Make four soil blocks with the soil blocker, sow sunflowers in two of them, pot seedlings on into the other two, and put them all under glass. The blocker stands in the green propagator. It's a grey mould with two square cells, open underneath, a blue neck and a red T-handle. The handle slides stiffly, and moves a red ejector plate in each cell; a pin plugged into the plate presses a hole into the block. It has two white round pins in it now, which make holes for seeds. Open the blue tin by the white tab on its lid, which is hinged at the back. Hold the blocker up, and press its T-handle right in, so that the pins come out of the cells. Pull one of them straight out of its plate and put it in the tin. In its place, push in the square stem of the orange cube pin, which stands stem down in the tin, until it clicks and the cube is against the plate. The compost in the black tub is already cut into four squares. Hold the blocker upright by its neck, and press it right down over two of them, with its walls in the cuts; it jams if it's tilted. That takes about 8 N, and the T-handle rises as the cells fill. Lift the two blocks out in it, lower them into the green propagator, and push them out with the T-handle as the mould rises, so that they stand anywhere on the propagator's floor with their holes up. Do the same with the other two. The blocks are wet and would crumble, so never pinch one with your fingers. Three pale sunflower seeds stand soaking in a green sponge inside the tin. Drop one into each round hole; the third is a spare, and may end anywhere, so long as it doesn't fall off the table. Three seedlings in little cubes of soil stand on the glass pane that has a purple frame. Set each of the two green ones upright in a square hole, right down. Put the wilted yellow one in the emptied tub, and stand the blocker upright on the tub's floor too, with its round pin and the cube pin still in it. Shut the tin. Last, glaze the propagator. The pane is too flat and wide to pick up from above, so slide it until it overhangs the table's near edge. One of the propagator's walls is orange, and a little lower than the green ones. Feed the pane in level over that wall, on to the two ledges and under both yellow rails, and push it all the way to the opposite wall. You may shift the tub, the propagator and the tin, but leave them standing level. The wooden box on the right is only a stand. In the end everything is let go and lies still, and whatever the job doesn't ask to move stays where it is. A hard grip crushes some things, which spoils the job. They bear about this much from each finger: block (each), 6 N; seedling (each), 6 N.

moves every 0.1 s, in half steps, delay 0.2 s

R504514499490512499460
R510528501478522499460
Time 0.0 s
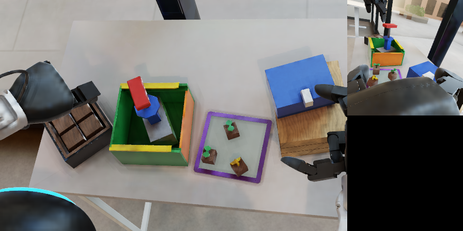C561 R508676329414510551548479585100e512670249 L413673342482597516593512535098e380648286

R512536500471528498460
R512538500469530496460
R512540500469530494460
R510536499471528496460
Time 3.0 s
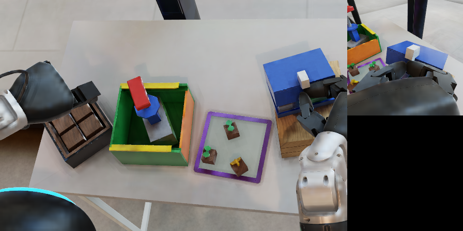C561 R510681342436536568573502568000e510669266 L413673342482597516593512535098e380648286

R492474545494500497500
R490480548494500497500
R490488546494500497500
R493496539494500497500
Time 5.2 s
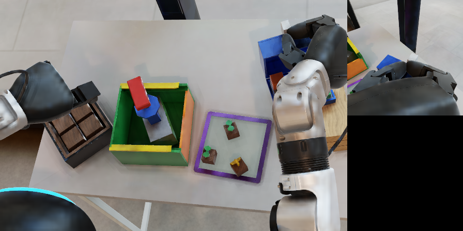C561 R506672362438542566573502568000e506658287 L413673342482597516593512535098e380648286

R440442474499468490540
R426468478498462488540
R416494479496456486540
R419500481496456484540
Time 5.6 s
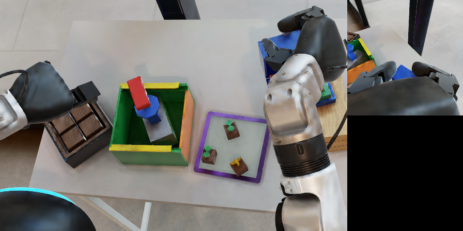C561 R500665359432546557565500576029e508655288 L413673342482597516593512535098e380648286

R419502481498456484533
R419502481498456484524
R419502481498456486516
R421502482498456486511
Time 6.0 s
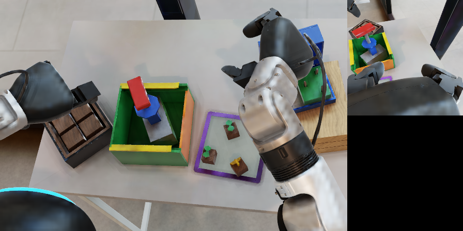C561 R486665356425554537542498591062e508654288 L413673342482597516593512535098e380648286

R421504482496456486508
R421504482498456484507
R423504484498458484506
R425508484496458484506
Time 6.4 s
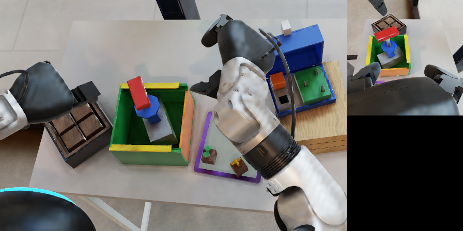C561 R471666352423562514516497599070e507651291 L413673342482597516593512535098e380648286

R431506485496462486505
R444506489498468488505
R455502492499474492505
R473500498499484496505
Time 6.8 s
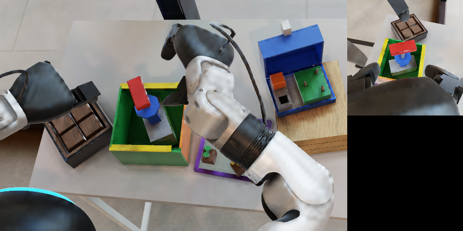C561 R457667349428569493490499599071e503647295 L413673342482597516593512535098e380648286

R478498499499488496505
R480496499500490498505
R478494499502488498505
R482494500502490498505
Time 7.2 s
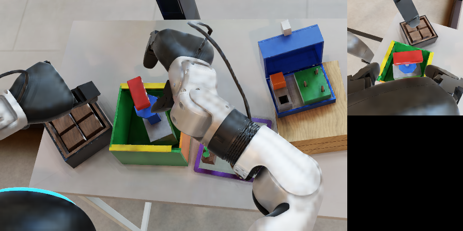C561 R452668347432572484478501598071e500645297 L413673342482597516593512535098e380648286

R484494502502492498500
R486494502500492500500
R484494502500492500500
R484494502502492500500
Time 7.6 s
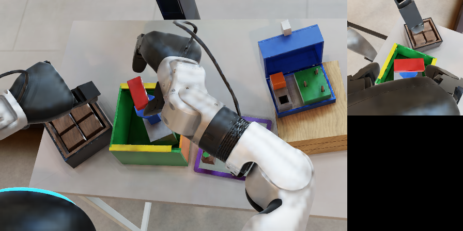C561 R448669347435573479472502596072e498644298 L413673342482597516593512535098e380648286

R490492503
R497492505
R501492506
R501490506
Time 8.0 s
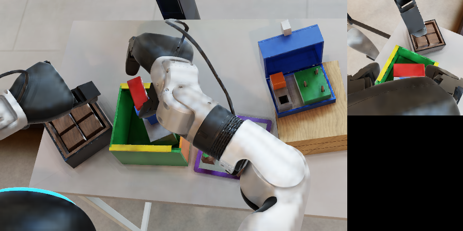C561 R446669346437574476467503594072e497644299 L413673342482597516593512535098e380648286

R501490506
R501492506
R501492506
R501494504
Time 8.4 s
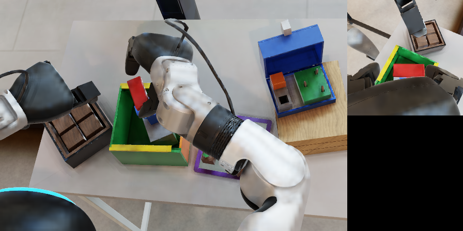C561 R446669346438574476467503594072e497644299 L413673342482597516593512535098e380648286

R498496502
hold
hold
hold
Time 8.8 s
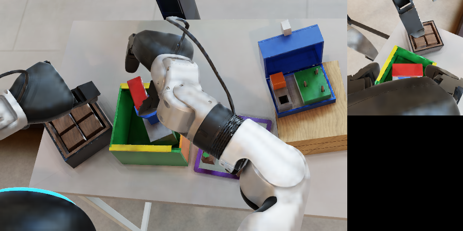C561 R446668347437574477467502594072e497644299 L413673342482597516593512535098e380648286

hold
R496508501
R494516501
R494520501
R498518500
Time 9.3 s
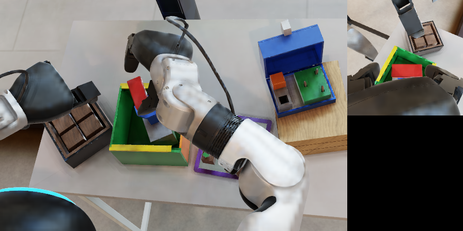C561 R445668347436574477467502594072e496644299 L413673342482597516593512535098e380648286

R500518500
R500522498
R498524498
R498524498
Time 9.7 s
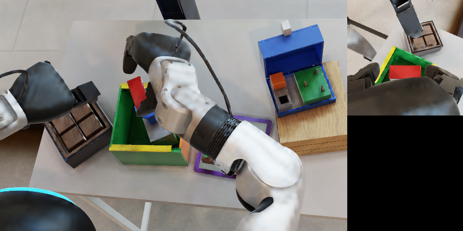C561 R444670347436574477467501594072e495645299 L413673342482597516593512535098e380648286

R500518498
R502514498
R500510498
R500508498
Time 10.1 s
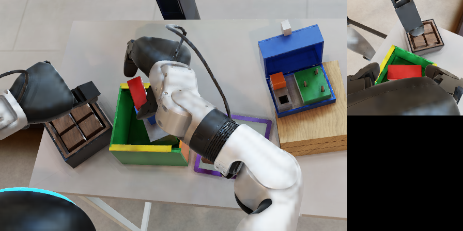C561 R444672347436573477467501595072e495646299 L413673342482597516593512535098e380648286

R500508498
R502508498
R502506498
hold
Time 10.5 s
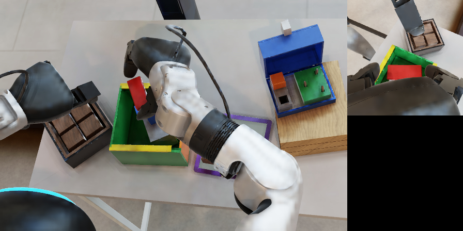C561 R444673347436574477467501594072e494646298 L413673342482597516593512535098e380648286

hold
hold
hold
R500500500500500500460
R500500500500500500460
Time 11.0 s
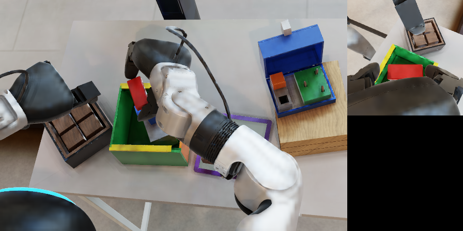C561 R444674347436574477467502595072e494647298 L413673342482597516593512535098e380648286

R500500500500500500460
R500500500500500500460
R500500500500500500460
R500500500500500500460
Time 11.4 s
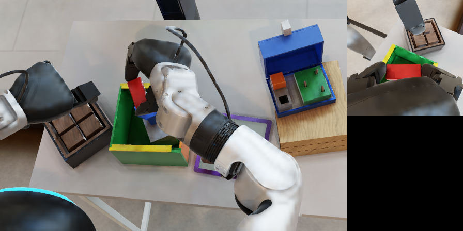C561 R444674347436574477467502595055e494647298 L413673342482597516593512535098e380648286

hold
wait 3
R500470500 L508498501495490491460
R500440500 L518494502489478479460
R500416500 L527492502486470472460
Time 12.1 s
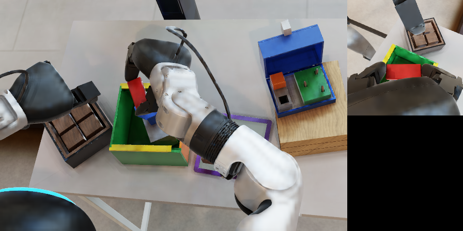C561 R444673347437574477468502595055e495646299 L413673342482597516593512535094e380648286

R496408499 L527490502486468470471
R503412495501508504490 L525490503486470472482
R513412494498516502490 L525490503486470472492
R511438494498514502490 L516492502491480481500
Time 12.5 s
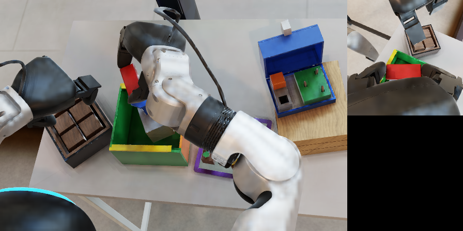C561 R444661347437575477468502595055e495640300 L417673342495600506587501550050e382651287

R519450491498522502490 L516494500491478481500
R527454488500534502490 L518492500489476477500
R521460493502526502490 L526492500486472472500
R510476497502514502490 L527490502486470472500
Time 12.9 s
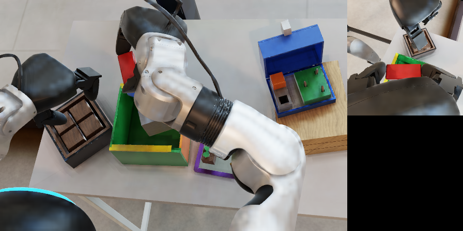C561 R447651346435574484479503598055e496634301 L420672343508600500578494562046e385654287

R504488501 L526492500486470472500
R500490502 L524490501486470474500
R498490502 L524492501486470474500
R498490502 L527492502486470474500
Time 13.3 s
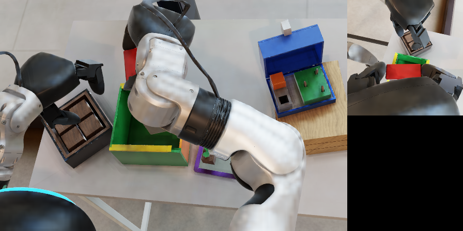C561 R450648345434574490488503599055e496633301 L425670343527596494563487576046e389659287

R498492502 L527490502487470476500
L525490503487470476500
L527488502489470475500
L527488504489468475500
